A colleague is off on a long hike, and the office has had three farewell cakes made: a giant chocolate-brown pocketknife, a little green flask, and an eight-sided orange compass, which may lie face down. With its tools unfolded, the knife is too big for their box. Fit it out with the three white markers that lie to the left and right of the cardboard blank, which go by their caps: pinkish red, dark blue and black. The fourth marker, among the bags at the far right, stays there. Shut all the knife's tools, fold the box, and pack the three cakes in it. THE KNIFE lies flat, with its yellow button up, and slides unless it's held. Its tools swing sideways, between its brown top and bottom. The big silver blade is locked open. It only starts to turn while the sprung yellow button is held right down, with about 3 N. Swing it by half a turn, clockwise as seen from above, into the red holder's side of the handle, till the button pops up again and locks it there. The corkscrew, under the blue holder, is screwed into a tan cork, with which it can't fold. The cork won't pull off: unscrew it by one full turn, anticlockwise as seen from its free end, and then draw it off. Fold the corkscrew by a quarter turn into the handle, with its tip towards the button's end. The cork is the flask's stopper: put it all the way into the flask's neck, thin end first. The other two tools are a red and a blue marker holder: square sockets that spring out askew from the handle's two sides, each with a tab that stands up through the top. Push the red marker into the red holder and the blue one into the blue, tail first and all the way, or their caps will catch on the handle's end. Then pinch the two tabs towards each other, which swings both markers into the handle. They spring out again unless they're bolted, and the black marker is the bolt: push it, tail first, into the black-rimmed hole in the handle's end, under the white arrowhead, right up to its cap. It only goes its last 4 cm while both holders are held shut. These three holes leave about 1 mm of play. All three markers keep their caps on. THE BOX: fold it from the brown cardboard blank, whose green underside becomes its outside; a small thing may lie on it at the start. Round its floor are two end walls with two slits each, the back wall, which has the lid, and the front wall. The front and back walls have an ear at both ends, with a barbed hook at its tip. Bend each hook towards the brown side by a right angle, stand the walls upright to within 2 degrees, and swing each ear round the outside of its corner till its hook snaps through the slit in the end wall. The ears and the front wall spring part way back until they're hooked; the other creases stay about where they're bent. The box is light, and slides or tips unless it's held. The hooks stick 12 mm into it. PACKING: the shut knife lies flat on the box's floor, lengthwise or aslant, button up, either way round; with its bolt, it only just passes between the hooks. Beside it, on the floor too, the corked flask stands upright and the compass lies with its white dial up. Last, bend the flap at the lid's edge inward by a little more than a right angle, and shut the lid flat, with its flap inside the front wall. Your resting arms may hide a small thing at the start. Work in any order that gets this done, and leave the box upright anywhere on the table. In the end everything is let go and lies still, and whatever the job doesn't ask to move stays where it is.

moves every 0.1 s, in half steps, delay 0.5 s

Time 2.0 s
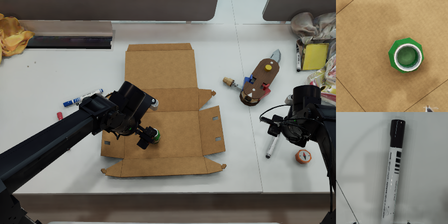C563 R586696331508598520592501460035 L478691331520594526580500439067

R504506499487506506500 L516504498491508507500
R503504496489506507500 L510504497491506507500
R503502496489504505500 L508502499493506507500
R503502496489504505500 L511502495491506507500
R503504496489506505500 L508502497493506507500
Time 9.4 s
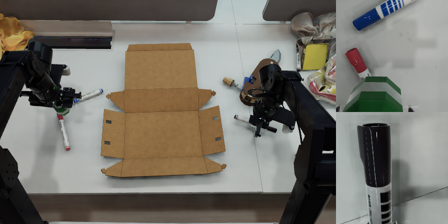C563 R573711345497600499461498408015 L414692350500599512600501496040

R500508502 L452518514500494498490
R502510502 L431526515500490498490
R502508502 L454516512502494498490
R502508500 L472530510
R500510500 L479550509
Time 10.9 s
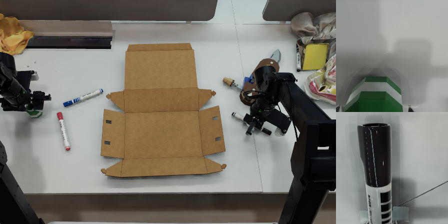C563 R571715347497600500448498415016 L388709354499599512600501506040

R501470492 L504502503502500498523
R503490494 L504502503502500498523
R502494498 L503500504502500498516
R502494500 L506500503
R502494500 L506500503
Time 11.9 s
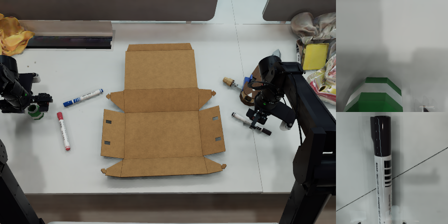C563 R571704347497600500448498415028 L388711354499599512600501506061

L506462501
L506470499
L506476499
L506478501
L504478501
L506478501
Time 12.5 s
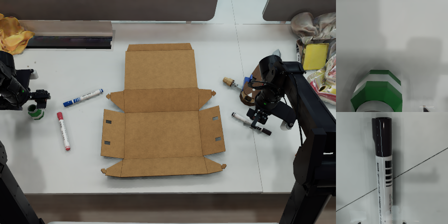C563 R572704347498600500448499415028 L388706355498599513600501506061

L506478501
L504484503
L504490503
L506494501
L506496501
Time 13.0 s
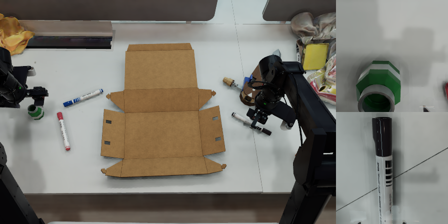C563 R571704347498600500448499415028 L388701354499599512600501506061

L506496501
L506496501
L504496501
L504496501
L506496501
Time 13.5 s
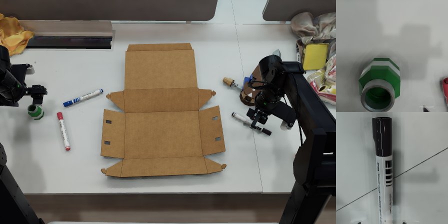C563 R571704347498600500448499415028 L388700354499599512600501506061

L506496501
L506496501
L504496501
L504496501
L504496501
L504496503
L504498501
L504498501
L504496503
L502496502
L502496502
L504496503
L504496503
L502496502
L502496502
L502496502
L504498503
R500484500 L524492483501498492471
R500468500 L545486462500494488471
R500458498 L559482451500492484483
R501474496 L540490471499494490500
R501492496498470500500 L538492473499494490500
R500502498498438498500 L546492460500492488500
R500502500498420498500 L559484451500490484500
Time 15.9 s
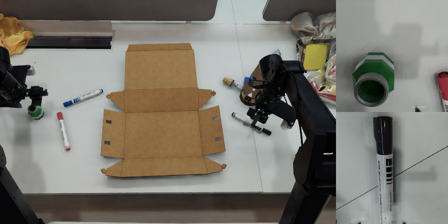C563 R571701347498600501448500415028 L392698351502599512600497507035

R500502498498444500500 L538490473502492488500
R500502498500444500500 L538494473500492488500
R500502500500432500500 L548494460500492486500
R498502500500418500500 L559488451500490484500
R498502500500444500500 L538492473502494488500
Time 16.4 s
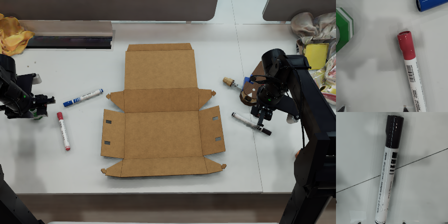C563 R571697347498600500468500405028 L402695342510599511599489511033

R500502500500444500500 L538498473502492488500
R500502500500432500500 L548500460500492486500
R500504500500418500500 L561496452500490484500
R500502500500444500500 L540498473500494488500
R488498484505466505500 L538504473500492488500
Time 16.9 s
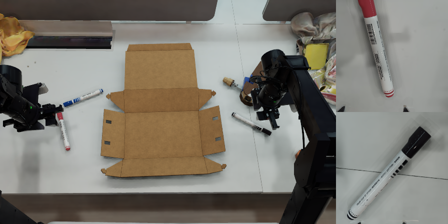C563 R571697347499600499522499402028 L413692332519597512596479516033

R478494467511476510500 L548508460500492486500
R471490462515476512500 L561506452500490484500
R476494483511484510500 L540504473502492488500
R476496483509484509500 L538506475502492488500
R474498470510482513500 L547508464502492486500
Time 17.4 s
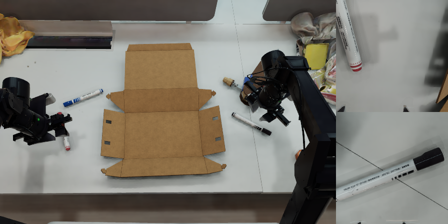C563 R571697345499600499561499421028 L423692323527595513593471521033

R467492459512478516500 L561508454500490482500
R474494480511484511500 L538506473500492488500
R474498480509484511500 L538506473502492488500
R472500470510482513500 L547508464502492486500
R465498459512478518500 L561508454500490482500
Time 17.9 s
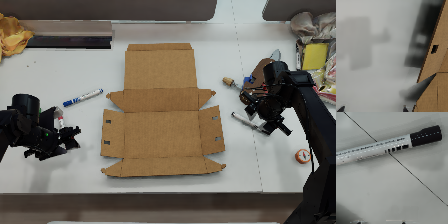C563 R567695336493600506571509430028 L434694312535592516589462526033

R475498478508484513500 L540506475500492488500
R469502472508480515500 L517502494499494494500
R462506455512474520500 L503502504
R467502463510478517500
R468504470510478517500
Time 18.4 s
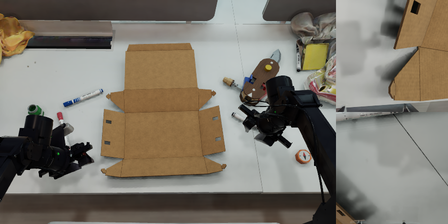C563 R562694329484598511578519440028 L444695304542589519584454529033

R466508467510478517500
R465508463508478519500
R474502480506484513500
R478502485505486511500
R478504485504488513500
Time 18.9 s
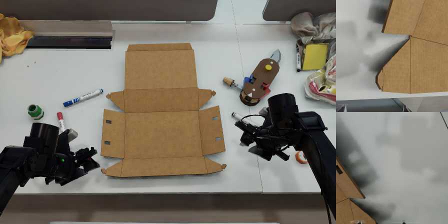C563 R556694319471595514583532455028 L447695301544587520582451531033

R478504483504488513500
R479502487505490511500
R483502490505490511500
R483502490503490510500
R483502490503490510500
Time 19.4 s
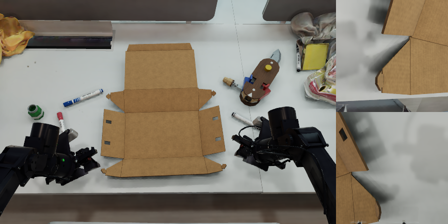C563 R551695312463592514585539465028 L447696302545587520581451532033

R483502490503492510500
R485502492503494508500
R488500498503496506500
R492500503501496506500
R492498503501496506500
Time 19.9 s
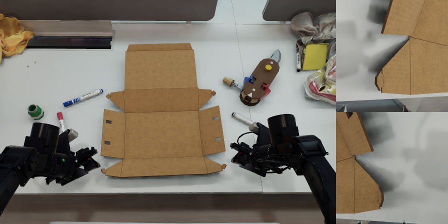C563 R548696308457589513585545472028 L447696302545587520581451532033

R492498503501498506500
R492498501
R492498503
R492500503
R492500503
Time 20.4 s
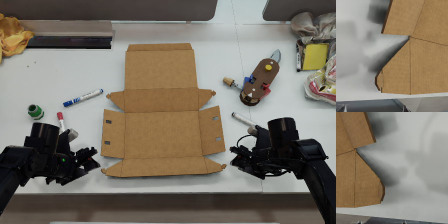C563 R548696307455589513585546474028 L447696302545587520581451532033

R492500503
R492500501
R492500501
R494500501
R496500501
R496500501
R496500501
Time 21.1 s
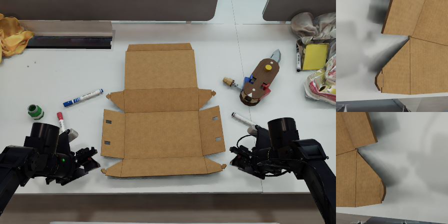C563 R547696307455588513585547475028 L447696302545587520581451532033

R494500501
R494500501
R496500501
R496500501
R496500501
R496500501
R494500501
R494500501
R496500501
R496500501
R485520504 L510518503
R475538509 L521538507
R470548512 L527548512502500498500
R472548516 L524548517
R482530512 L514528516
R493512509 L503508510
R497502506502500502472 L497500506504498503467
R500502502500498502472 L496502503502498502467
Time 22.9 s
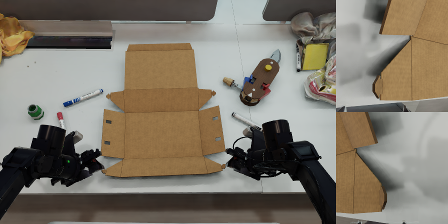C563 R544702307454588512584548475028 L451702302546587518581450531033

R498504500500500502486 L496502503502498502482
R496502499
hold
hold
R498500502499494496496 L498500502499504508498
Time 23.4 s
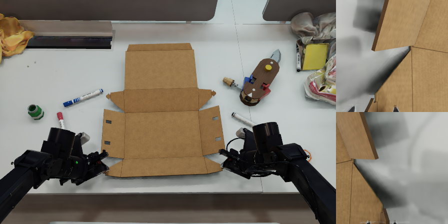C563 R542706309453588513584548475005 L453705303547586520580449531002

R498500502498488488496 L500500502496510516498
R498500500496486483497 L498500502495514520498
R498502498494486483497 L498500500495514520498
R499502496493480475497 L500500498493518525498
R499502496494476467497 L501500496490524533498
R499502496495474463497 L501500496491526535498
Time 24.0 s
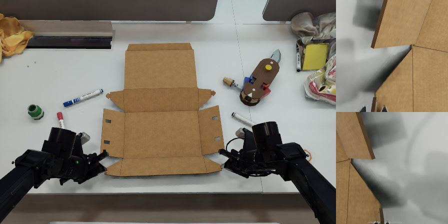C563 R542706309456589511586545477004 L453705303544588518583453530003

R499502496495476463498 L501500494491524537498
R499502496497476463498 L501500492493524537498
R499502496497476463498 L501500492493522537498
R499502494499478464498 L501500494493520537498
R499502494499478462498 L499500494495520538498
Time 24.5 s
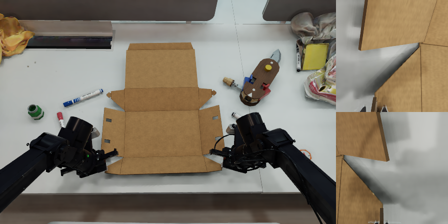C563 R541705309476597503596525489003 L453705304525597508595474519003

R499500496499486476498 L497500494497512524498
R498500498499496492498 L495498495499502510498
R500500498498502500520 L496498497500498502520
R498500498498502500520 L496498497498498502520
R500500498498500500514 L496498497498498502514
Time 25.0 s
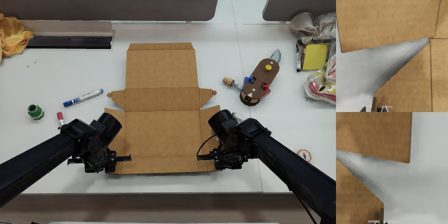C563 R541706309506600500599494509003 L454705304495600503600505500003

L496498497
L496498497
L494498497
L495500495
R498470498 L499468496
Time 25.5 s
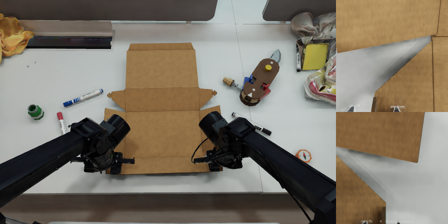C563 R540705309509600500599491510021 L454705304493600503600508498021

R494438499 L501436496
R499444526503498508511 L495442524503504494510
R505468551504496517511 L484466548504506488510
R507484566504492519506 L480482562504510484506
R502486573505488521500 L487484569505512480500
R500484575505488523500 L489484569505514478500
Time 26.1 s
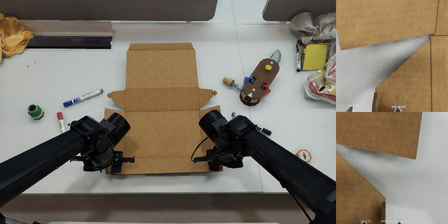C563 R540700309509600500599491511021 L455700305493600503600507499022

R502484573505488523500 L489484567507512481500
R501488571505488523500 L489486567507512481500
R501490573505488523500 L489488571505512478500
R501490573505488523500 L489490569505512478500
R501494573503488523500 L491494569505514478500
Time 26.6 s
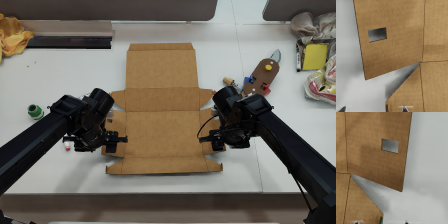C563 R541694324495600503599505514032 L452694319507600507600493495032

R501498573503488525500 L491498569505514478500
R501502567503488525500 L489500567505512478500
R501504567503488525500 L491504565503512476500
R499506568503488525500 L491506565503512476500
R498506562501490522500 L492506559503510478500
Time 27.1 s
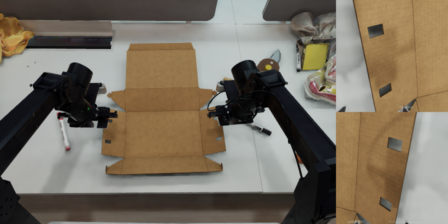C563 R542692342478597505596521521032 L449692337524597510597478488032

R497502538502492516500 L497502536502508486500
R496500530502494514500 L501500526502508488500
R496498532502494514500 L499500526500508488500
R498500532500494512500 L496500528500506488500
R499500524500494512500 L495500520499504490500
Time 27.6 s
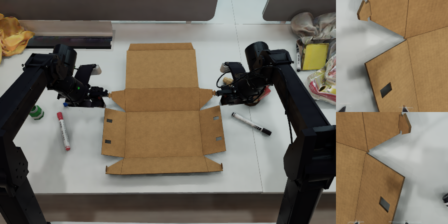C563 R544694359461592504589536527032 L445694354540591512591462481032

R496498518501496510500 L500498514499504490500
R496498516501496510500 L500498512499504492500
R496498514501496508500 L500498512501504492500
R496498514501496508500 L501498510501504492500
R498498514501498508500 L500498512501504492500
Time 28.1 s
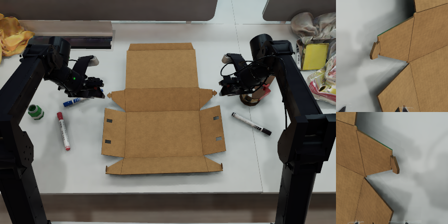C563 R544696366454589503585543530032 L444695361547587511587456477032

R496498512501498508500 L501498510499504494500
R497496506499498506500 L502496502
R496494501 L503496496
R496494499 L503494496
R496496499 L503494496
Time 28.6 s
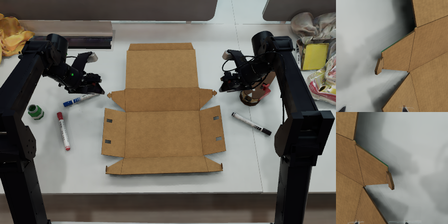C563 R544696370451587502583546532032 L443696365551585511585453476032

R496496501 L503496496
R496496501 L503496496
R496496501 L503496496
R496496501 L503496496
R496496501 L503496496
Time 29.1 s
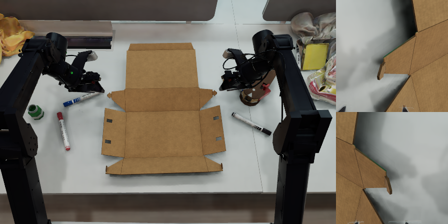C563 R545696371450586502582547532032 L443696366552585510584451475032

R496496499 L503496496
hold
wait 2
R490518501 L514518504
R481536504 L527538510
R477546507502502500500 L535550513
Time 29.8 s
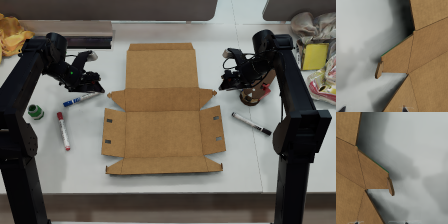C563 R544696371448586502581548532032 L444696366553584510583451475032

R470546510 L536554515
R481524510 L521534511
R493506507 L507514507
R500502502500502500468 L499502504500500502468
R502502500500502500468 L497502504500500502468
R502502502500502500482 L498504502500500502483
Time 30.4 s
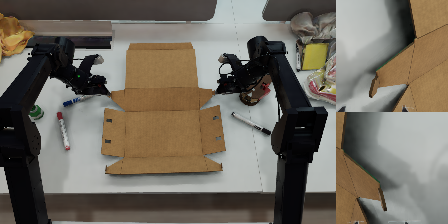C563 R541704371448585501581549532032 L448702366554584509583450474032

L498504502
L498504502
L498504500
R498498502504512486498 L500504500502490514498
R498498502508522473498 L500504500505480527498
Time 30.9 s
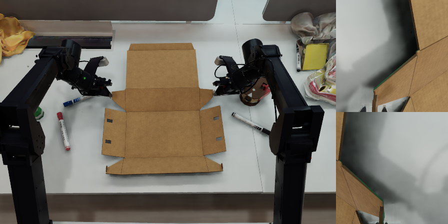C563 R539706372448585502581549532003 L450705367554584509582450474003

R501494506509528463498 L499500504505472539498
R501494510511528463498 L499498508507472539498
R501496510509528463498 L499500508505472539498
R501494510509528463498 L497498508505472539498
R501494510509526463498 L497496508503472541498
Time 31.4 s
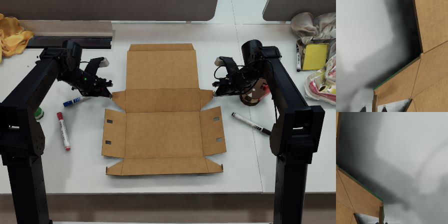C563 R539706371452587504584545530003 L450705367550586511585453476003

R501492508509526461498 L497494506503474541498
R501492508507526461498 L497498506501472540498
R501498504503526460498 L496504499499472540498
R504502503501516474498 L497504496497482526498
R504500501502508486498 L497502496498492512498
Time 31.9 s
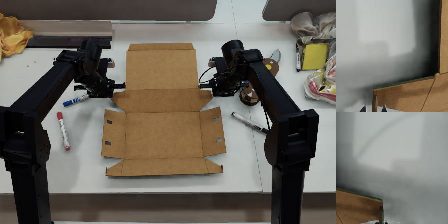C563 R539707371485598515598514512003 L452705367516597520599485494003

R506498503503502494520 L496500499499496504520
R505498505503502496520 L496500499501498504520
R505498505503502496514 L496500501501498504514
R506498503
R506498503 L497498504
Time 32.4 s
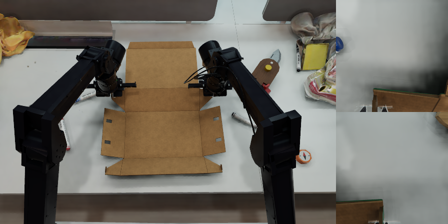C563 R538706371508598517600492499003 L452705367491598520599507508002

R506498503 L497498504
R506498503
R503468496 L501468496
R499436490 L504438488
R503438462496500497535 L503442462496500499534
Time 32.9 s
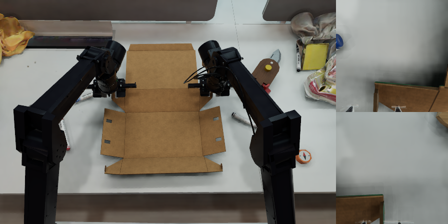C563 R538706371508598517600492499021 L452705367491598520599508508022

R510456437488498500535 L496456437491500495534
R512478443488498502521 L493476443488500496521
R510494439488498502500 L495492443490500497500
R511500433490498503500 L494502435490502497500
R510500437492496503500 L496502437491502495500
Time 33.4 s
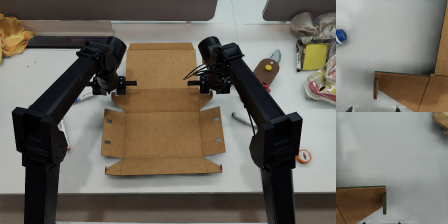C563 R537698369507598517600493499035 L453698364492598519599507507035

R507498463496498501500 L499498464
R508500471496498501500 L500500472498500498500
R508502469496498501500 L498502469498500500500
R506500469496498501500 L498500469496502499500
R505500474 L497500475
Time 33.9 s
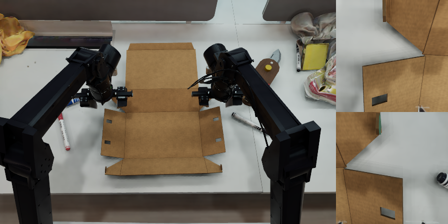C563 R539696352503600505600497501055 L452696348497600508600503505056

R507500481498498500500 L496500481498500500500
R506498485 L498500486
R506500485 L498500486500500500500
R506500485498498498500 L498500486500500500500
R506500487 L498500488
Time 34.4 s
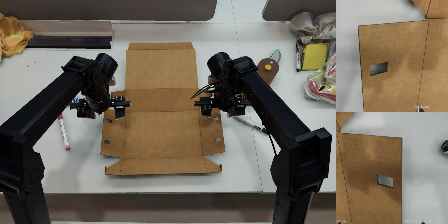C563 R540697345501600501600499502055 L452696341500600504600500504056

R506500487498498500500 L497500490500500502500
R505498491 L499498496
R504498497
R504498501
R506498501 L496498499
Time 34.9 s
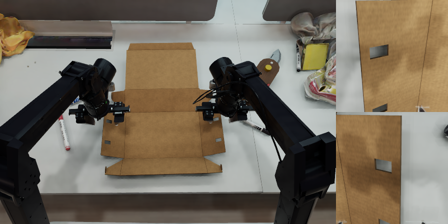C563 R540697341500600499600500503055 L452697336502600502600498504056

R506498501 L496498499
R506498501 L496498499
R506498501
R506498501
R504498501
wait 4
R502528498 L500530500
